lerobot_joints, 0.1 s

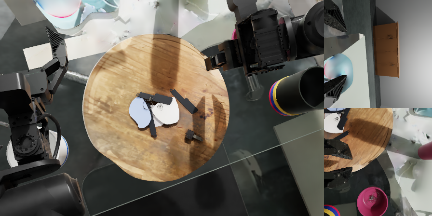R joints -48 -50 88 -107 -126 16 -64, 318 -163 98, 11 0 -99, -9 -100 -1, 20. L joints 20 8 1 -108 5 7 -5, 485 232 219, 96 -11 -24, -12 -99 -1, 95. Camera 203 141 867, 7 -18 -98, -32 -94 15
{"right_j1.pos": -48.2, "right_j2.pos": -49.9, "right_j3.pos": 87.8, "right_j4.pos": -107.2, "right_j5.pos": -125.8, "right_j6.pos": 15.7, "right_j7.pos": -63.7, "right_grip.pos": 21, "left_j1.pos": 20.4, "left_j2.pos": 7.6, "left_j3.pos": 1.1, "left_j4.pos": -108.2, "left_j5.pos": 5.0, "left_j6.pos": 7.1, "left_j7.pos": -5.2, "left_grip.pos": 100}

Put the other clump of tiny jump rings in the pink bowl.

{"right_j1.pos": -46.0, "right_j2.pos": -45.4, "right_j3.pos": 87.8, "right_j4.pos": -108.2, "right_j5.pos": -125.9, "right_j6.pos": 10.5, "right_j7.pos": -67.3, "right_grip.pos": 20, "left_j1.pos": 20.4, "left_j2.pos": 7.6, "left_j3.pos": 1.1, "left_j4.pos": -108.2, "left_j5.pos": 5.0, "left_j6.pos": 7.1, "left_j7.pos": -5.2, "left_grip.pos": 100}
